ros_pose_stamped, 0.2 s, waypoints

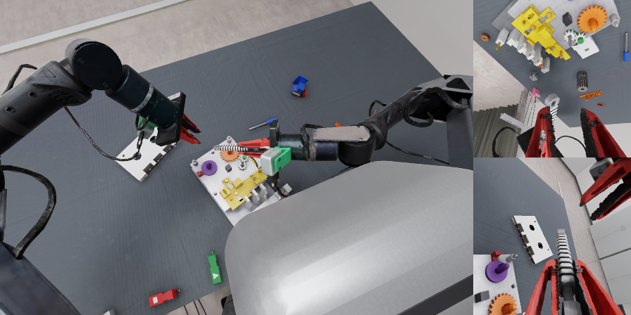R 364 -23 295, 50 82 -28, 64 -14 75, 9. L 425 63 317, -24 -44 -87, 90 -43 -3, 21. Camera 169 76 773, 34 -15 -93, -40 -91 0
right_pose: {position: {x: 0.3644, y: -0.0230, z: 0.2947}, orientation: {x: -0.456, y: -0.656, z: -0.601, w: 0.037}}
right_gripper: {position: 0.0093}
left_pose: {position: {x: 0.4253, y: 0.0625, z: 0.3173}, orientation: {x: 0.816, y: 0.518, z: -0.224, w: 0.125}}
left_gripper: {position: 0.0206}

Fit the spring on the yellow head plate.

right_pose: {position: {x: 0.3475, y: -0.0430, z: 0.2948}, orientation: {x: -0.333, y: -0.695, z: -0.635, w: -0.053}}
right_gripper: {position: 0.0000}
left_pose: {position: {x: 0.4132, y: 0.0501, z: 0.3292}, orientation: {x: 0.814, y: 0.515, z: -0.240, w: 0.124}}
left_gripper: {position: 0.0227}
